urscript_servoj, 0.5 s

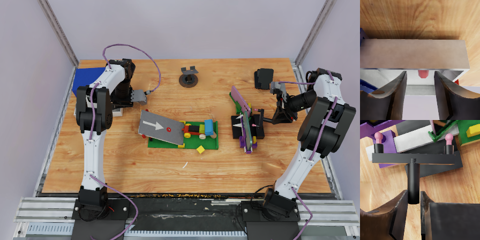R joints -24 115 92 -86 -42 -100, 325 -350 112, 6 71 -70, 94 -27 -20, 16. L joints -7 137 114 -70 -16 78, 451 328 37, -2 27 -96, -100 -7 0, 34. Camera -196 -4 958, 52 2 -85, 1 -100 -2
servoj([-0.4186, 2.0030, 1.6111, -1.4973, -0.7412, -1.7468]) # right
rq_move(211) # right
servoj([-0.1258, 2.3915, 1.9939, -1.2227, -0.2722, 1.3646]) # left
rq_move(160) # left

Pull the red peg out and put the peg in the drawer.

servoj([-0.4186, 2.0030, 1.6111, -1.4913, -0.7411, -1.7430]) # right
rq_move(255) # right
servoj([-0.1270, 2.3778, 2.0844, -1.3818, -0.2739, 1.3630]) # left
rq_move(130) # left
